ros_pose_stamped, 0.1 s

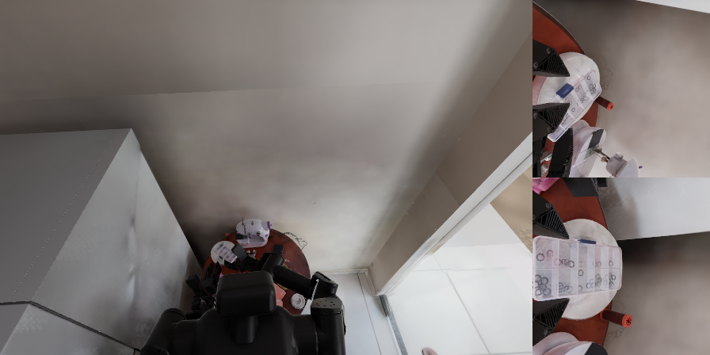R 458 139 41, 51 60 -62, 76 -65 0, 67. L 396 210 83, 92 -9 -37, 6 -92 38, 30. Camera -113 -70 1346, 66 -1 -75, -3 -100 -2
right_pose: {position: {x: 0.4576, y: 0.1394, z: 0.0411}, orientation: {x: -0.816, y: -0.377, z: -0.397, w: 0.186}}
right_gripper: {position: 0.0671}
left_pose: {position: {x: 0.3959, y: 0.2100, z: 0.0832}, orientation: {x: 0.818, y: 0.131, z: 0.541, w: 0.144}}
left_gripper: {position: 0.0305}

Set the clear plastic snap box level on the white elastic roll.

right_pose: {position: {x: 0.4588, y: 0.1400, z: 0.0426}, orientation: {x: -0.815, y: -0.377, z: -0.399, w: 0.186}}
right_gripper: {position: 0.0314}
left_pose: {position: {x: 0.3958, y: 0.2100, z: 0.0830}, orientation: {x: 0.818, y: 0.132, z: 0.541, w: 0.145}}
left_gripper: {position: 0.0310}
